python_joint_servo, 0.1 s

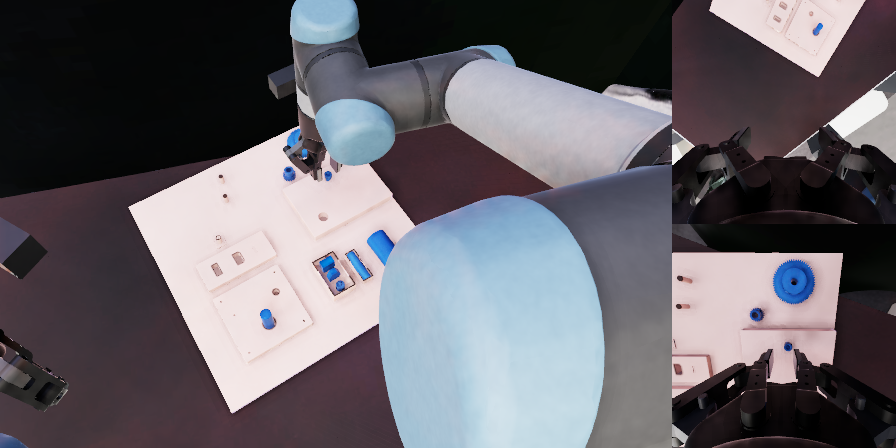R joints -178 -61 96 -125 -90 -17, 625 -97 69, 0 1 -100, 32 -95 0, 27. L joints -204 -116 117 -89 -91 19, 328 248 289, -3 0 -100, -68 -74 2, 85. Camera 154 2 753, 47 -11 -88, -23 -97 0
right.servo_j([-3.110, -1.073, 1.670, -2.173, -1.568, -0.296])
right.gripper.move(0.027)
left.servo_j([-3.556, -2.021, 2.039, -1.560, -1.581, 0.327])
left.gripper.move(0.085)

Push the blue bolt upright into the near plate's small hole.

right.servo_j([-3.118, -1.060, 1.660, -2.172, -1.567, -0.304])
